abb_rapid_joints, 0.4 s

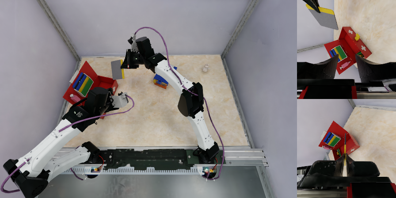R joints 37 135 134 -25 -26 32, 458 149 231, 37 84 -40, 53 -54 -65, 4. L joints -36 52 49 -38 -23 55, 268 232 209, 79 -9 -61, -61 -24 -75, 60. Camera -107 -19 862, 48 3 -88, 0 -100 -3
T_ROB_R: MoveAbsJ [36.8,135.1,134.1,-25.5,-26.4,31.6], vmax, fine, tool0;
T_ROB_R: g_MoveTo 3.9;
T_ROB_L: MoveAbsJ [-35.5,52.5,49.3,-37.5,-22.9,54.7], vmax, fine, tool0;
T_ROB_L: g_MoveTo 59.6;

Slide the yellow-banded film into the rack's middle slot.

T_ROB_R: MoveAbsJ [42.2,140.1,139.7,-36.2,-19.2,66.9], vmax, fine, tool0;
T_ROB_R: g_MoveTo 0.0;
T_ROB_L: MoveAbsJ [-29.7,56.7,41.1,-8.1,-20.2,49.2], vmax, fine, tool0;
T_ROB_L: g_MoveTo 60.5;
